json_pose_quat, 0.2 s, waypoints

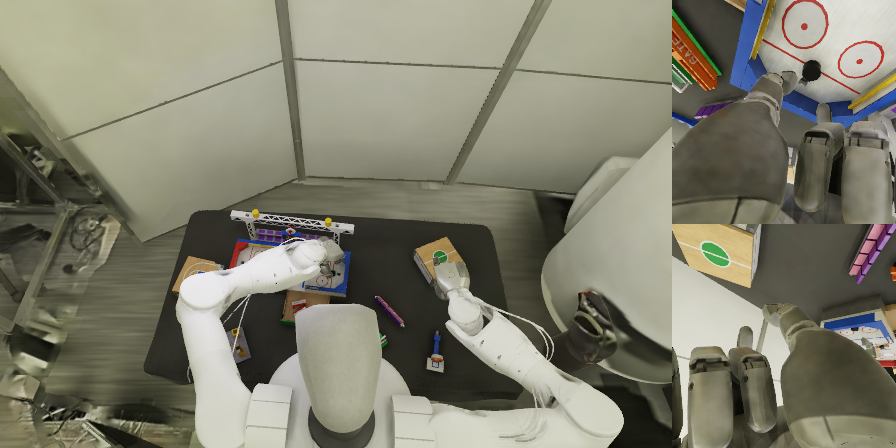R 466 -282 217, 50 -5 -86, -86 8 -50, 21, tips -48 -75 196, -44 -103 195, -28 -73 99, -8 -77 94, 10 -84 84. L 518 44 98, 0 0 -100, 94 -35 0, 34, tips -51 71 195, -50 115 194, -28 77 99, -7 79 94, 11 85 83. Camera -85 15 1320, 54 2 -84, 7 -100 2
{"right": {"position": [0.466, -0.282, 0.217], "rotation": [0.173, -0.649, 0.715, -0.194], "gripper": 0.021, "thumb": [-0.048, -0.075, 0.196], "index": [-0.044, -0.103, 0.195], "middle": [-0.028, -0.073, 0.099], "ring": [-0.008, -0.077, 0.094], "little": [0.010, -0.084, 0.084]}, "left": {"position": [0.518, 0.044, 0.098], "rotation": [0.001, -0.822, -0.570, -0.003], "gripper": 0.034, "thumb": [-0.051, 0.071, 0.195], "index": [-0.050, 0.115, 0.194], "middle": [-0.028, 0.077, 0.099], "ring": [-0.007, 0.079, 0.094], "little": [0.011, 0.085, 0.083]}}

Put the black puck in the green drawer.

{"right": {"gripper": 0.023, "thumb": [-0.048, -0.076, 0.195], "index": [-0.044, -0.102, 0.195]}, "left": {"rotation": [0.001, -0.822, -0.569, -0.002], "gripper": 0.035}}
